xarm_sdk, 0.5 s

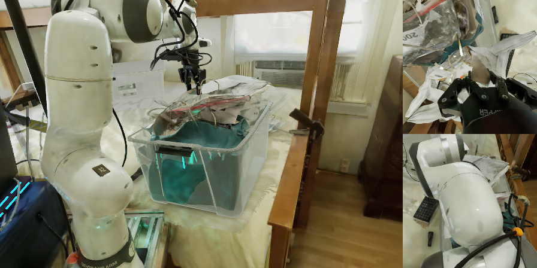R 593 -189 339, -4 -7 -100, 69 72 -7, 52. Camera -411 -270 657, 89 6 -46, 3 -100 -6
arm.set_servo_cartesian([593.0, -189.3, 338.9, -175.7, 1.2, 136.2])
arm.set_gripper_position(529)

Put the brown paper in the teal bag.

arm.set_servo_cartesian([515.7, -165.4, 390.4, -178.5, 0.9, 140.0])
arm.set_gripper_position(128)
